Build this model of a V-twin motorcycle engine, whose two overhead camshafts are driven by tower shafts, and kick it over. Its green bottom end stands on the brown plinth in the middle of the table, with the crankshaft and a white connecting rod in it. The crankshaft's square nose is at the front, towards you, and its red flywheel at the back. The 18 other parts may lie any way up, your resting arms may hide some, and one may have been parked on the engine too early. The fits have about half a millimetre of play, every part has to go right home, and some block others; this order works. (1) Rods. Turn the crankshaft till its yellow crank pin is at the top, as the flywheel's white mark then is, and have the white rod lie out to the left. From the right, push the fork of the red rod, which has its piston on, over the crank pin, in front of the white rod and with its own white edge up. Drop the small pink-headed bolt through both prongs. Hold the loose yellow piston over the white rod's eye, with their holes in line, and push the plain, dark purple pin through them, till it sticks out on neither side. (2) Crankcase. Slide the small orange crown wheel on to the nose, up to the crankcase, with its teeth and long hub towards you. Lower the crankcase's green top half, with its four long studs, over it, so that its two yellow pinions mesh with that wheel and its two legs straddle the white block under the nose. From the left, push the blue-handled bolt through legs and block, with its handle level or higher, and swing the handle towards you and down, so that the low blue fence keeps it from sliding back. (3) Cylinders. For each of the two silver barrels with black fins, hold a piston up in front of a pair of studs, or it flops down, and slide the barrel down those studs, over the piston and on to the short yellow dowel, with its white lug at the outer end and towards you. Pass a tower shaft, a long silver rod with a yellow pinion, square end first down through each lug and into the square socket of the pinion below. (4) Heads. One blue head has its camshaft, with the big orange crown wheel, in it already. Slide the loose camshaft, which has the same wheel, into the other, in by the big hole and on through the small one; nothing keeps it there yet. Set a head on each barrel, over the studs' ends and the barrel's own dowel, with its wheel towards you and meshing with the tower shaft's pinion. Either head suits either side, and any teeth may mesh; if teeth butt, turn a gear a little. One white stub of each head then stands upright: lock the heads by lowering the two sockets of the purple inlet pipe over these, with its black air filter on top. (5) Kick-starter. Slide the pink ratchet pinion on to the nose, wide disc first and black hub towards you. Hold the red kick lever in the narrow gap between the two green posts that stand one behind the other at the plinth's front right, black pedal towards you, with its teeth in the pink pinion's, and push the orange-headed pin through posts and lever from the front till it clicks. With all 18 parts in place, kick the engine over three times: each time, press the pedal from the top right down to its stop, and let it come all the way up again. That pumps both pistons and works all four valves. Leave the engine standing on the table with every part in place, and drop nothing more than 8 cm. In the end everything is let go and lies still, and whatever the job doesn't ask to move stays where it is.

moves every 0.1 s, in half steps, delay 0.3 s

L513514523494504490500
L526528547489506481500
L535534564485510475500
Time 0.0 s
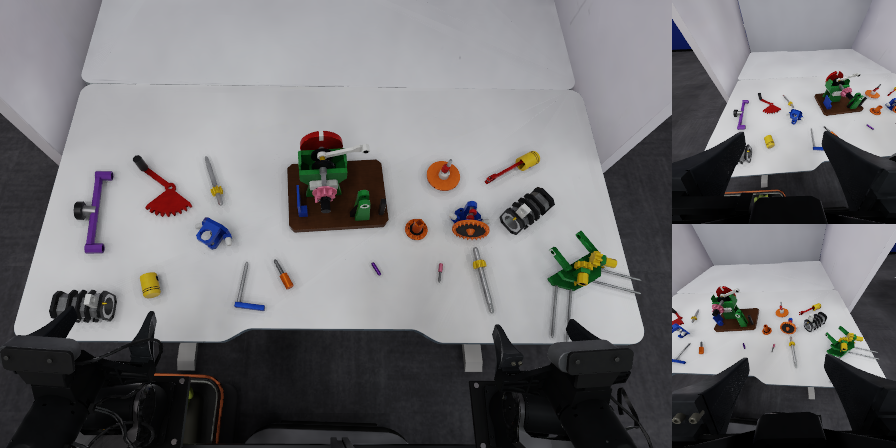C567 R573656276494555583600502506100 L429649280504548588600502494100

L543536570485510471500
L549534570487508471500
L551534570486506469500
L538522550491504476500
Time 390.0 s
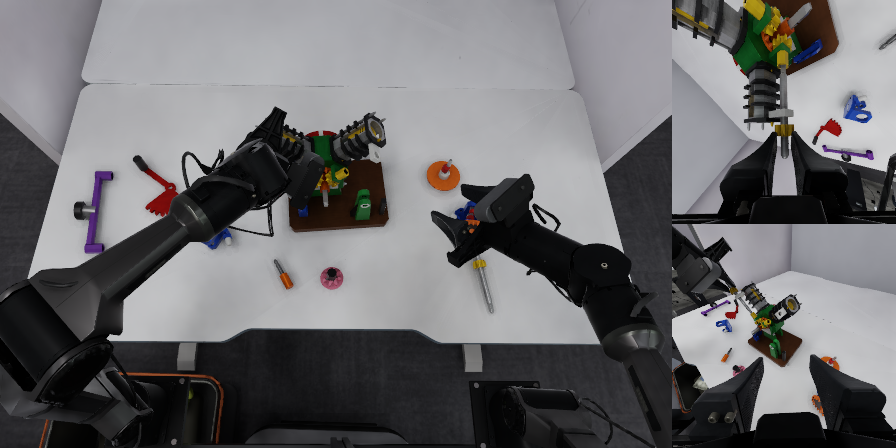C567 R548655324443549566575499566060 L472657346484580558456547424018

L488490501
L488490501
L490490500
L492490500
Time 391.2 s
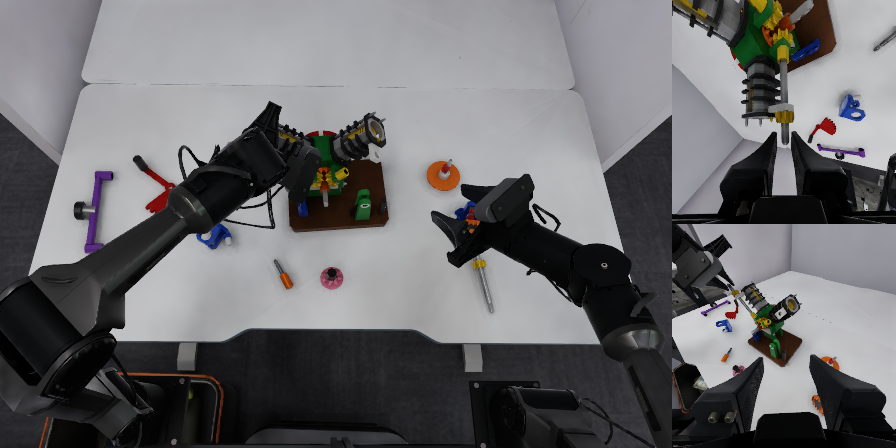C567 R548655324443549566575499566060 L471656346483581556459546422018

L502500500500500500482
L502500500500502500491
L502500502500502500491
L500500500500500500491
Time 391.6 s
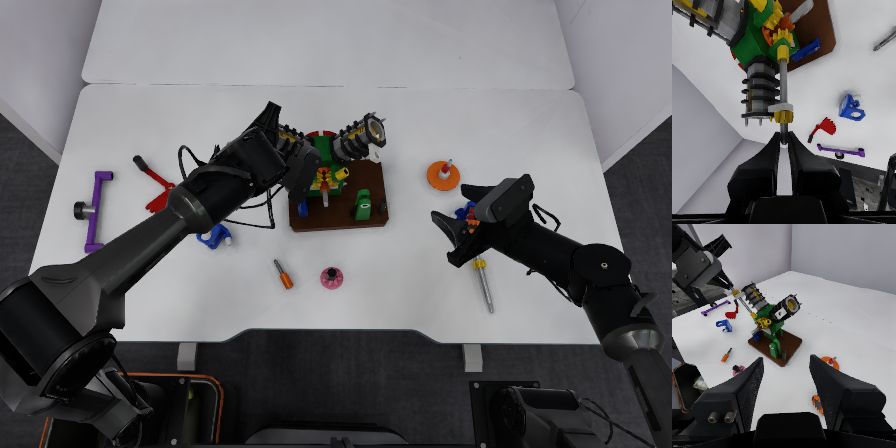C567 R548655324443549566575499566060 L471656346483581556459546421010

L500500500
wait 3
L504502500508508502491
L506504500514514501491
L504506500520520501491
L506508500522522501491
L506508502522522501491
L508508502522522503491
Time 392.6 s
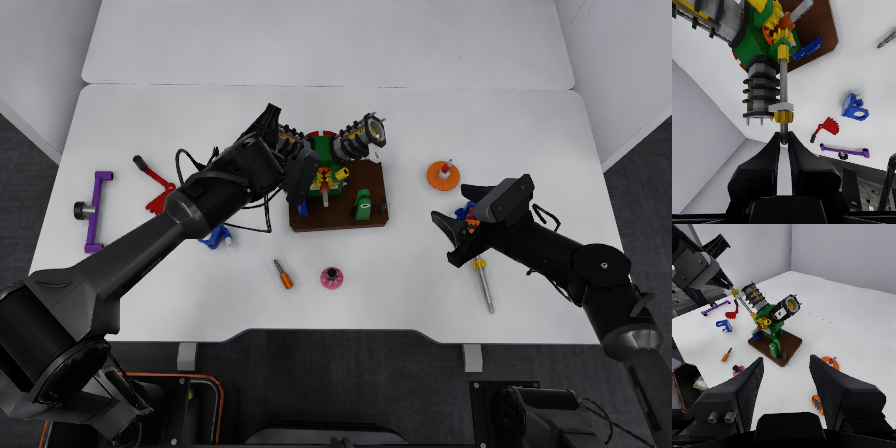C567 R548655324443549566575499566060 L471656346486578561455550426010

L506506502522524503491
L506506502522524501491
L506506502522524501491
L506506500522524501491
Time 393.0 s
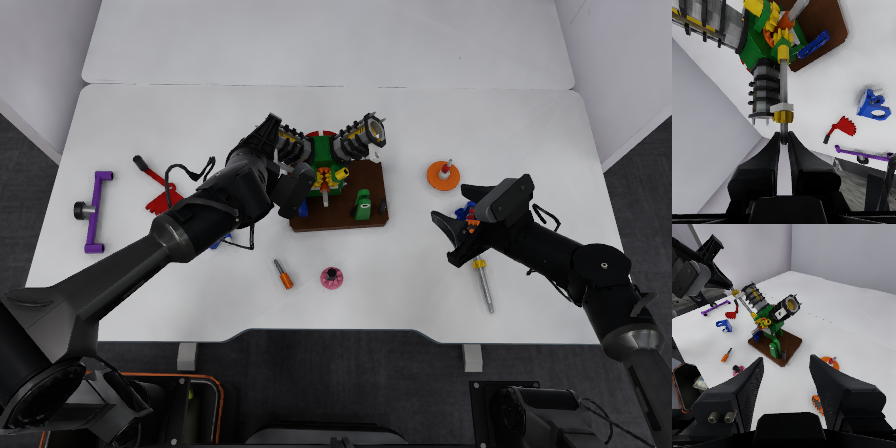C567 R548655324443549566575499566060 L471656346493569572446558439009

L506506500522524501491
L506506500522524501491
L506506500518522501491
L506506500516518499491
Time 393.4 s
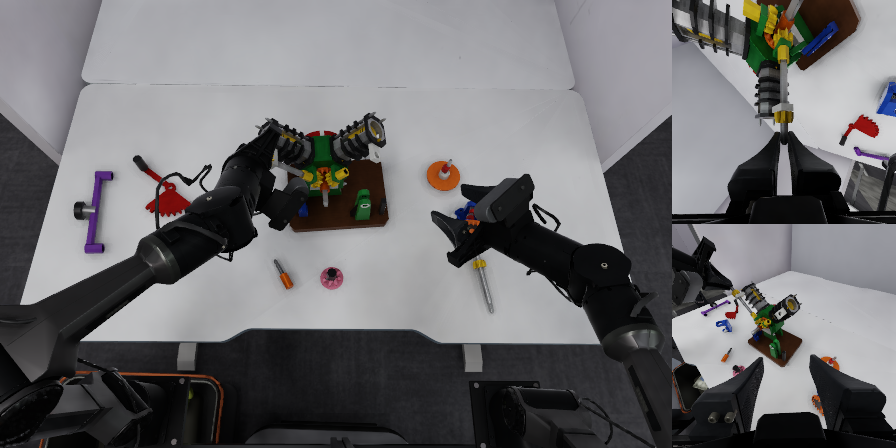C567 R548655324443549566575499566060 L471656346501560580439564453009

L506508500512516499491
L506508500510514500491
L506508500506510498491
L508510500504508498491
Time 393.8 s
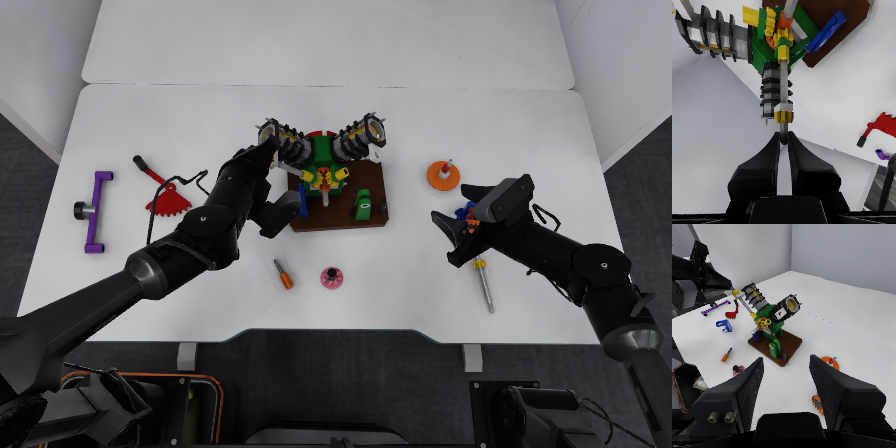C567 R548655324443549566575499566060 L471656346509551586434567467009

L510512500502506498491
L510514500
L512516501
L500500500500500500491
